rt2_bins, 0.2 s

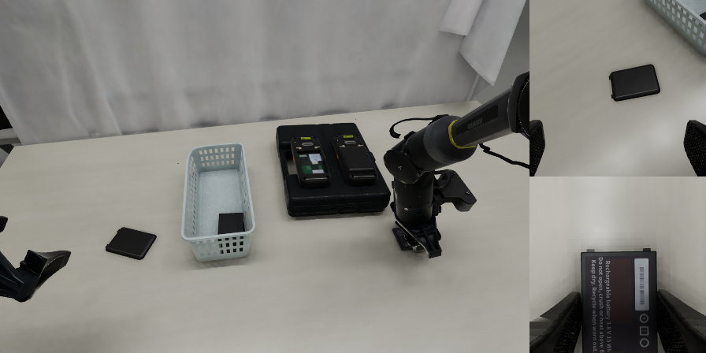R 324 -362 14, 1 -34 -94, -100 1 -2, 50. L 252 254 172, 69 -20 -69, -46 -87 -20, 99. Camera -13 -37 516, 72 -6 -69, -9 -100 0

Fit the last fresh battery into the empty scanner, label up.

0 130 132 149 128 126 136 145 128 128 128 128 128 128 0
